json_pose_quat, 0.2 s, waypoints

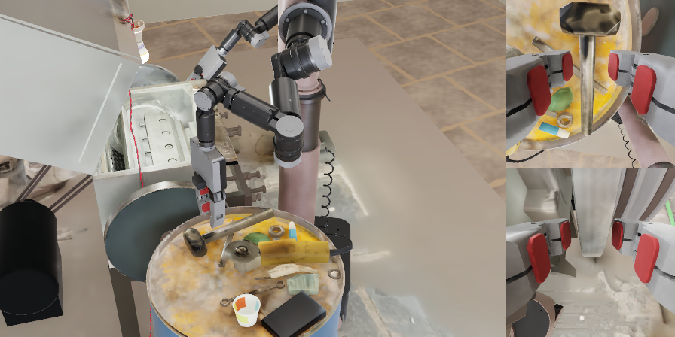R 532 -335 -76, 61 23 -76, 35 -94 0, 62. L 238 606 99, 0 -1 -100, 58 -81 0, 55. Base. Head 14 58. Camera -60 1996 1378, 10 -79 -61, -99 -12 0
{"right": {"position": [0.532, -0.335, -0.076], "rotation": [0.064, -0.924, -0.167, -0.340], "gripper": 0.062}, "left": {"position": [0.238, 0.606, 0.099], "rotation": [0.003, 0.952, 0.305, -0.002], "gripper": 0.055}, "base": [0.000, 0.000, 0.000], "head": [0.246, 1.012]}

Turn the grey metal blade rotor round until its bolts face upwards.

{"right": {"position": [0.531, -0.336, -0.082], "rotation": [0.064, -0.922, -0.167, -0.343]}, "head": [0.244, 1.014]}
